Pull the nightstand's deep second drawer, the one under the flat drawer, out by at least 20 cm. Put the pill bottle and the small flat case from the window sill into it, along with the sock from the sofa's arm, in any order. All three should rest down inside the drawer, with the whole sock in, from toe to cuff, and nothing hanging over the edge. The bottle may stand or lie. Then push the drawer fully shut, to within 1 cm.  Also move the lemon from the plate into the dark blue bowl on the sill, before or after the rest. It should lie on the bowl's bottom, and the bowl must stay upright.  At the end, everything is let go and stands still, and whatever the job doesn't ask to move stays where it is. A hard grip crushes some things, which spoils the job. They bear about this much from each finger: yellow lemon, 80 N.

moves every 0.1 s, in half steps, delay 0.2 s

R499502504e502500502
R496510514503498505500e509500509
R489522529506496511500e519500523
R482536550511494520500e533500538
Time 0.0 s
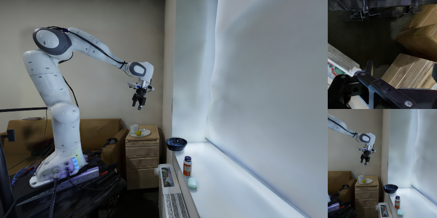C508 R446530452469595498434480572089e369444391

R477550569516492527500e546504556
R476564585519490531500e562508571
R476574601525490536500e574514585
R480582614530490539500e588522597
R484590625536492544500e601532605
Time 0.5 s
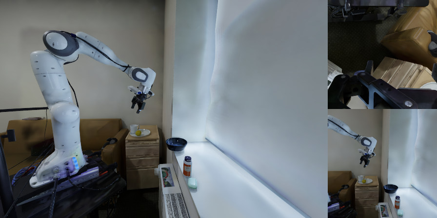C508 R439539464454589505436463567089e375445398

R487600634539496545500e610544611
R490608642545500546500e618558614
R491614646547504546500e622574614
R495620649552510545500e624588611
R501626646554516543500e625604607
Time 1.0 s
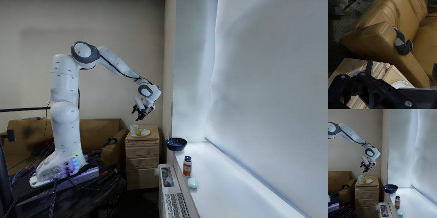C508 R432557487431568525451430552089e391452415

R508630641556524541500e624618599
R517636634557530537500e620632588
R525640625555536533500e615644577
R532642615552542529500e607652566
R539646601549548524500e596658556
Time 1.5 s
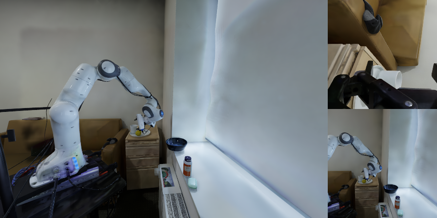C508 R429582512424536554479407531089e410470432

R545648586546552519500e586662544
R550650569542556515500e576664532
R550648553537558512500e565662523
R551646536531558507500e555656513
R549640522526556504500e544648505
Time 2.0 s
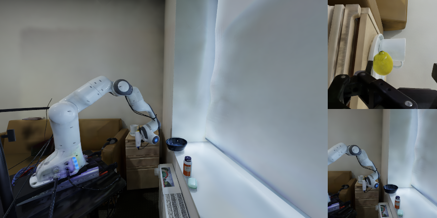C508 R434614526449510585498401510089e424498441

R547630511520552501500e535638497
R542618503516548501500e527624494
R539604496512542498500e520610491
R533586493511536498500e514592490
R529564495509530497500e510574489
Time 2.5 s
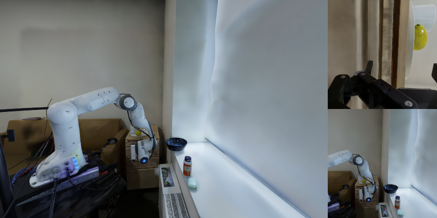C508 R439637527475504597501400504089e430517443

R525540498509522497500e507552491
R522516503509514497500e505532493
R519500507509508497500
R517494507507504497500
R515492506507504497500
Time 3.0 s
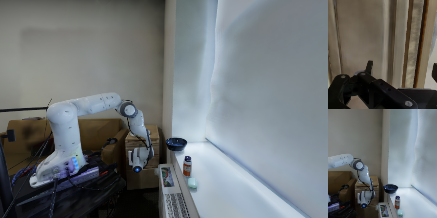C508 R441647525487503599502400503089e431527442

R514492504507504497500
R512494504507504497500
R510496504504504499500
R506498501
hold
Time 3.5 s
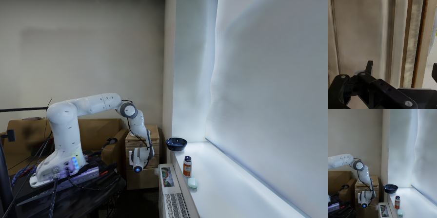C508 R442646526488501599500400501089e431528442

hold
hold
hold
hold
R498502514500498500460
R496506526500498500460
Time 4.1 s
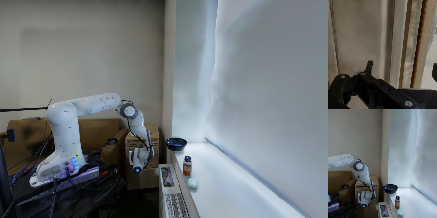C508 R442646526489500599500400500087e431529442

R494506538500498500460
R493510543498498500465
R490512547496498499475
R490516549494498501485
R490516549492498501495
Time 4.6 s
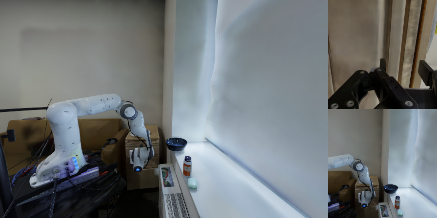C508 R442645532490497599500400497042e430530443

R491516545492498501500
R492516535492498501500
R496516528491496503500
R497518522491496503500
R497518520491498503500
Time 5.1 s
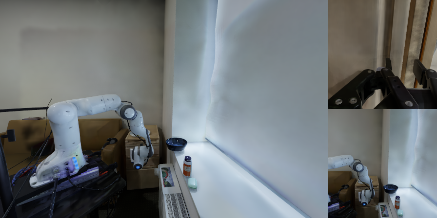C508 R441645538490497599499400497040e429531445

R497516520491498503500
R495516519491498505500
R495516519491496505500
R495516517491496505500
R495516517491496505500
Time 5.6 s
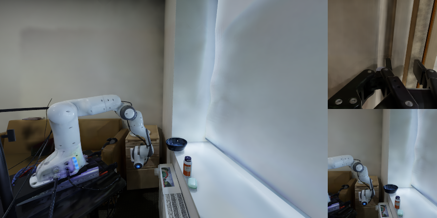C508 R441645540490497599498400497040e428532446

R495516517491498505500
R495516517491498505500
R494514515491498505500
R494514511491496505500
R494514511491496505500
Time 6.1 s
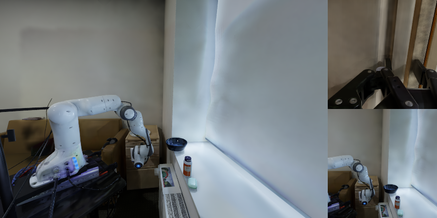C508 R441645541490497599498400497040e428532446

R494514511491496505500
R494514511491496505500
R494512511493496503500
R494508511
R494504511
R494502511
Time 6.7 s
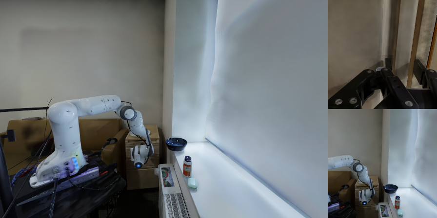C508 R441647541489499599501400499040e427532446

R492500511
R492498511
R492498511
R492498511
R492498511
R492498511
R492498511
R493498509500498500490
R493498507500498500490
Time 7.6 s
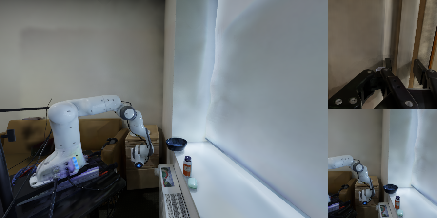C508 R441647541489500599501400500039e427532447

R493496509500498498487
R493496507500500500494
R493496507500500500471
R493500507498500500476
R493500507498500500477
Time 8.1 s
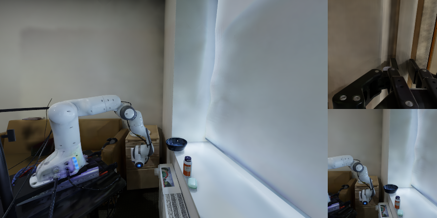C508 R441646542488499599501400499023e427532447

R493500507498500500477
R493500507498500500477
R493500507
R493500507
R493500507
R493500507
R493500507
R493500507
R493500507
R493500507
R493500507
R493500507
R493500491
R496498475
R498498451
R501498427
R504498397
R509498370
R509498354
R511498340
R512498336
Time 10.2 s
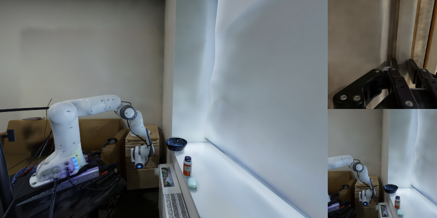C508 R442646533487499599500400499023e429531445

R511498342
R509498343496506499490
R508498345496506499490
R507498351496506499490
R507498351496506499490
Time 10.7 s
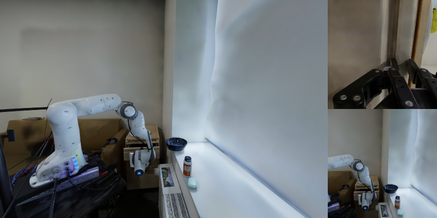C508 R444646517486499599501400499023e432529439

R508496349498506500490
R507496353498506500490
R506496357498506500490
R505496367498506500490
R503496379498508500490
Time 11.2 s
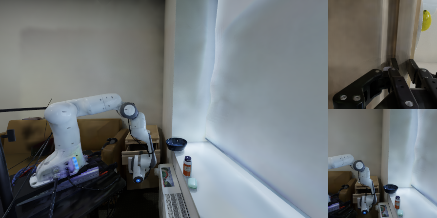C508 R447646498485499599501400499023e436529433

R501496393498508500490
R499496407500508500490
R498496421500508500490
R497496431500508500490
R496496437500506500490
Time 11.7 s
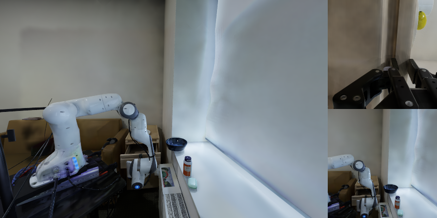C508 R448646488485500599500400500023e438528430

R494496448500506500490
R493496456500506500490
R492496462500508500490
R493496468500508500490
R492496474500508500490
R492496474500508500490
R492496474500508500490
R492496474500508500490
R492496474500508500490
R492496474500508500490
R492496474500508500490
R492496474500508500490
R492496474500508500490
R492496474500508500490
R492496474500508500490
R492496474500508500490
R492496474500508500490
R492496474500508500490
R492496474500508500490
R493488465500506498540
R495482455498504498540
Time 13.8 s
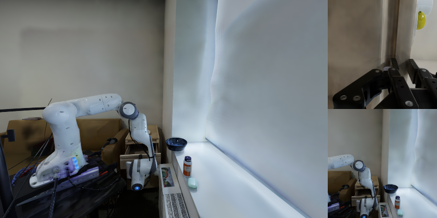C508 R448646487485500599500400500023e438528429

R496448449492498489540
R499410445489490482537
R499366445482480473527
R498336447477476466518
R491360456482482473509
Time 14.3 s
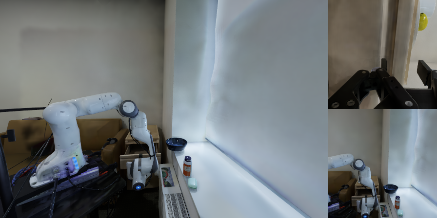C508 R451641482479509597492401507065e436518431

R490360450482482473500
R488366437482480473500
R499372415479478468500
R516370401479476466500
R529374391479474466500
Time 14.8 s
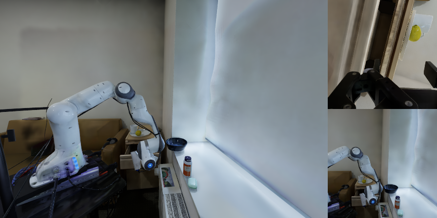C508 R457620476466529589471406519070e429494433

R536382386479474466500
R541392383479474468500
R543402381479472468500
R545408382478470470500
R547412382478470470500
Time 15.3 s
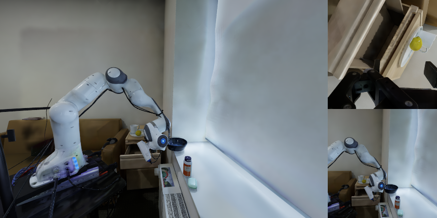C508 R471601460461553575445421527070e420478430

R547414382476470470500
R547416382476468472500
R545418382478468472500
R545422382478468472500
R538436387481470477500
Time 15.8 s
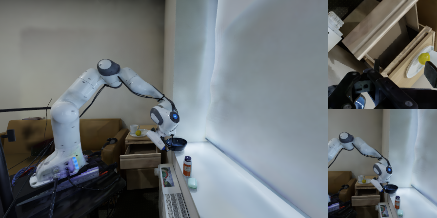C508 R487585443462574556424441527070e415469426

R531448394483472479500
R527464397485474481500
R525474397484474483500
R527484395484472483500
R531490394484472483500
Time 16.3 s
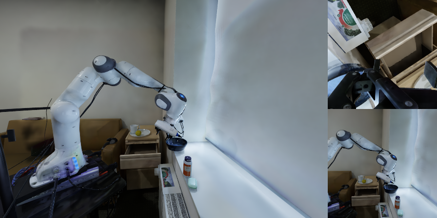C508 R500575431470587539411459522070e413467424

R535500392484472483500
R538512391482474485500
R540526389482474487500
R542536387480474489500
R543546385480474489500
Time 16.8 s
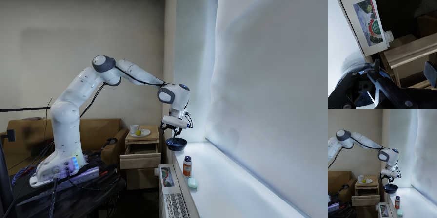C508 R512572421481595525403477513070e414468425

R545550384480474489500
R541550383481476491500
R539550385483476493500
R529546391485480496500
R523544396486482498500
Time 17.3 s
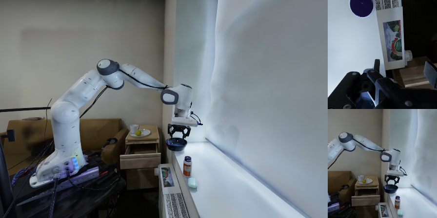C508 R526576411493599512400493502070e418473427

R511540405488484500500
R504538412489486502500
R497536417491488503500
R495534418493490505500
R484530423497492508500
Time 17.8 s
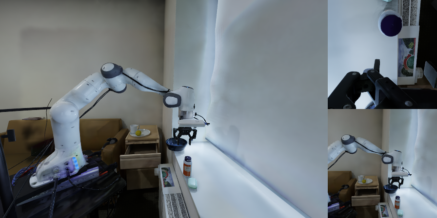C508 R533579405500600505400500495070e421477428

R482530424497494508500
R482530424497494508500
R481530426497494508500
R481532426496494510500
R481534426496494510500
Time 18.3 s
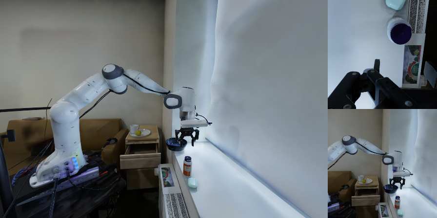C508 R537579403503600502400503492070e423479428

R481534426496494510500
R477532428498494510500
R473530431500496510500
R470530434500498512500
R468528436502498512500
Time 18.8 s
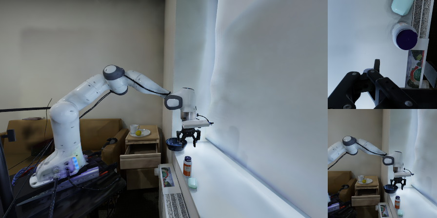C508 R539580401505600499401505489070e424480428

R467528438502498512500
R467528438502498512500
R467526442502498512500
R470518461502500511500
R477508482503500509500
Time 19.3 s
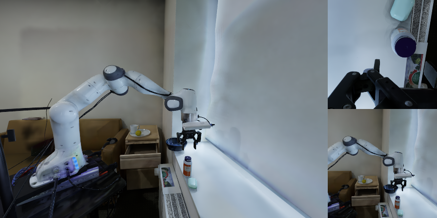C508 R537583394502600499401502488070e425481427

R484500501
R490496511
R496494512
R497492508
R497492504
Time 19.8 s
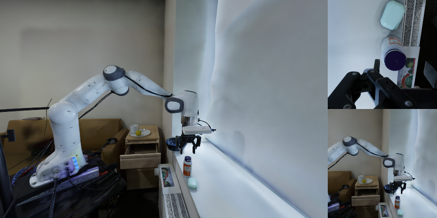C508 R535585393499600500401499488070e426481425

R498492502
R498492500
R496494497
R496498497
R496500497
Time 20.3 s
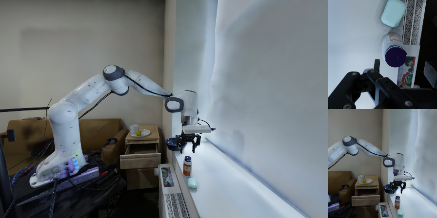C508 R535584393499600500401499487070e426481425

hold
hold
hold
hold
hold
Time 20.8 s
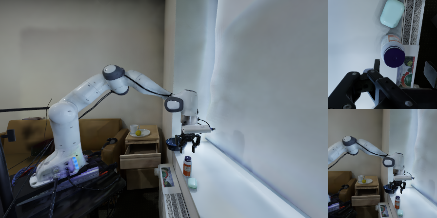C508 R535584393499600500401499488070e426481425

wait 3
R508522501
R514546502
R516562503
R522576501
R527578496
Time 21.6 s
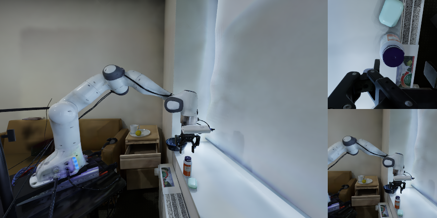C508 R533587394497600500401497488070e426482425

R529572495499502494500
R531562495499500494500
R531554497501500492500
R531548499501500492500
R531544497501500492500
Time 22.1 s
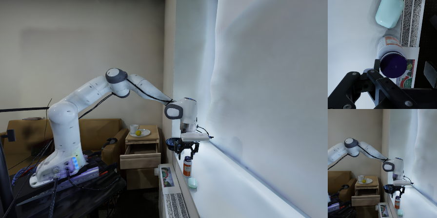C508 R533596394497600499401497489070e428486426

R529536496501498494500
R527536496503498494500
R527538496503498494500
R529538496503498494500
R529540495501498494500
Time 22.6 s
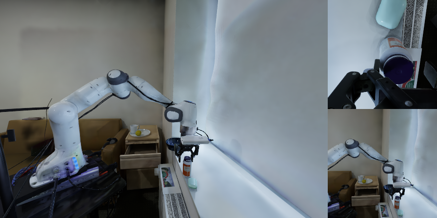C508 R533599394497600499401497490070e429487427

R529542496501496494500
R531536497501496494500
R531530497501496494500
R531526497503496494500
R531522497503496492500
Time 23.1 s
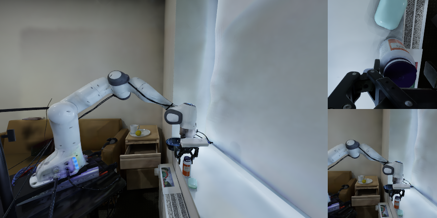C508 R533602394497600499401497490070e430489427

R531520497503496492460
R531520495503496494460
R525520494501496496460
R519516495500498498460
R511512498500498498460
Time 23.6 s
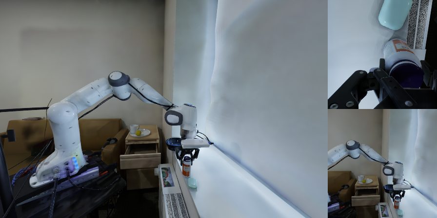C508 R536603394499600500401499489050e431490426

R504512501500498500460
R498512500500500500460
R496512501
R496512501
R496512501
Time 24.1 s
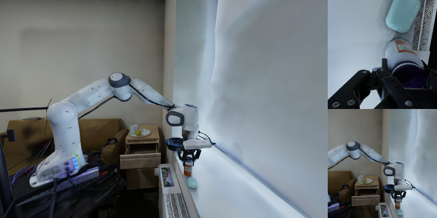C508 R538603393500600501401500488050e431490426

R496512501
R496512501
R496512501
R496512501
R496512501
R496512501
R496512501
R496512501
R496512501
R496512501
R496512501
R496512501
R496512501
R496512501
R493480503
R491446505
R469434519
R444426536
R415436553
R391452564
R377464563501502506490
R373474561
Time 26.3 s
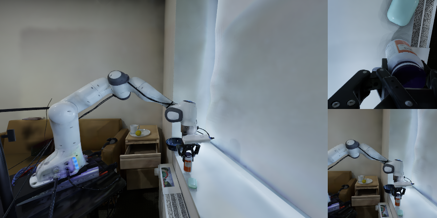C508 R533597400501600500401501486050e426486430

R372476557499506504490
R372478555500506502490
R374478557502506502490
R374478557502506502490
R375480559503506505490
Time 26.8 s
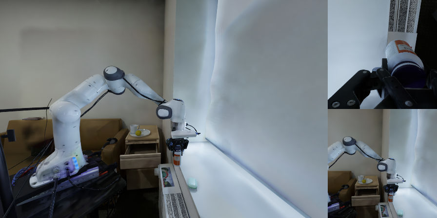C508 R520597410501600499401501486050e416478437

R377482561503506505490
R382484566503506505490
R386486567502506502490
R392490570502506502490
R393494572502506502490
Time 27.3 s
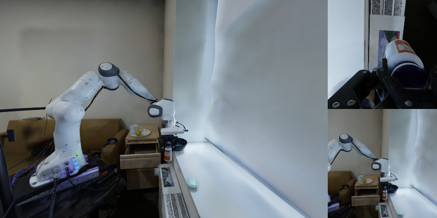C508 R505597424502600499401501486050e403471441

R399496573501506504490
R403498574503506505490
R411500573503506505490
R417502574503506505490
R423504579504506503490
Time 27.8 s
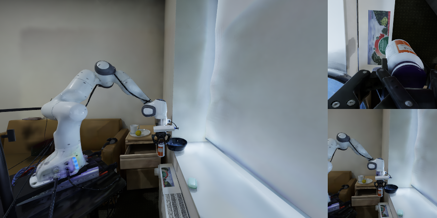C508 R495599438501600498401501486050e395469445

R428508582504506503490
R432510586504506503490
R436512585504508503490
R440514584504508503490
R446514583502508502490
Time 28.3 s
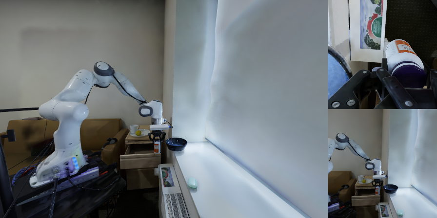C508 R486602456501600499401501486050e389469448

R452516584500506502490
R458516584500506500490
R460520585498506500490
R460520585498506500490
R462520583498506500490
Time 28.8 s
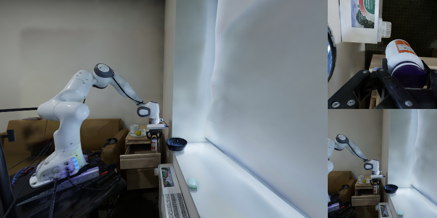C508 R479605471500600501401500486050e385471452

R464520583498506500490
R464520583498508500490
R464520583498508500490
R464522583496506501490
R464524583496506501490
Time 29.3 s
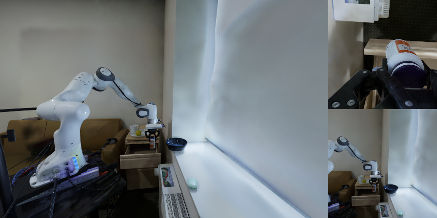C508 R474610488501600501401501486050e382476457

R465534578496506501490
R466544572497506504490
R470558560497506504490
R474570551495506503490
R482580536496506501490
